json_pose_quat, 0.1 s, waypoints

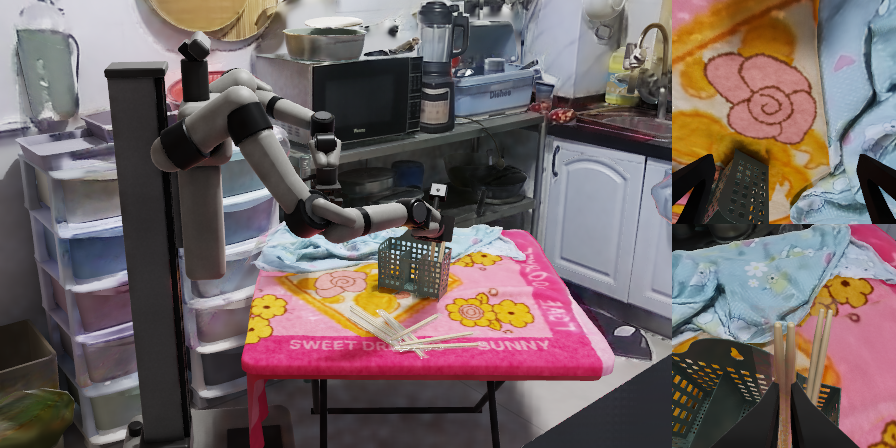R 570 56 169, 30 81 -50, 92 -38 -6, 7. L 303 180 189, -1 1 -100, -1 100 1, 89. Camera 37 -1744 871, 14 93 -34, 99 -15 0
{"right": {"position": [0.570, 0.056, 0.169], "rotation": [0.300, -0.728, -0.468, -0.402], "gripper": 0.007}, "left": {"position": [0.303, 0.180, 0.189], "rotation": [0.004, 0.005, -1.000, -0.005], "gripper": 0.089}}

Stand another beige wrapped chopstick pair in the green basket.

{"right": {"position": [0.567, 0.058, 0.160], "rotation": [0.302, -0.726, -0.472, -0.398], "gripper": 0.000}, "left": {"rotation": [0.004, 0.006, -1.000, -0.005]}}
